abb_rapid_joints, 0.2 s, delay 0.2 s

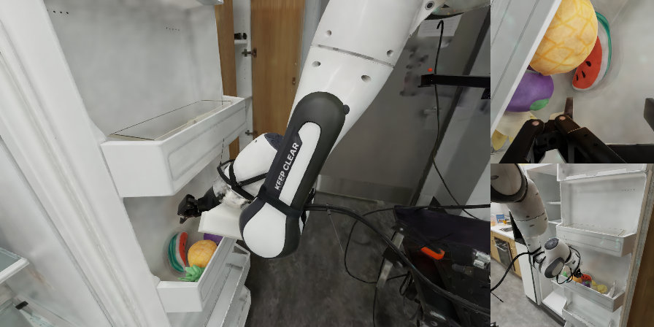R joints 1 48 4 -116 9 206 49, 717 29 126, 66 1 -75, 62 56 55, 72. Camera 414 370 521, 36 -82 -45, -92 -38 -3
MoveAbsJ [1.0,48.0,3.6,-115.8,8.7,206.4,49.4], vmax, fine, tool0;
g_MoveTo 71.6;

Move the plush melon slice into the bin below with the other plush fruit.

MoveAbsJ [-0.3,30.7,4.7,-138.7,8.0,207.4,49.0], vmax, fine, tool0;
g_MoveTo 87.7;
